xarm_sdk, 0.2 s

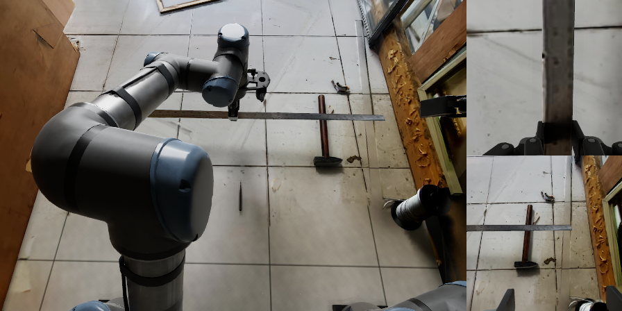R 378 -362 434, 49 -1 -87, 1 -100 1, 88. L 615 32 84, 0 0 -100, -100 3 0, 29. Camera 41 18 892, 46 1 -89, 2 -100 -1
right.set_servo_cartesian([377.9, -362.5, 434.4, 179.3, -29.4, 0.6])
right.set_gripper_position(850)
left.set_servo_cartesian([615.5, 32.5, 84.5, 179.8, 0.1, -91.8])
left.set_gripper_position(283)

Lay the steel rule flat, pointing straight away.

left.set_servo_cartesian([632.9, 52.5, 82.2, 179.8, 0.1, -79.8])
left.set_gripper_position(0)
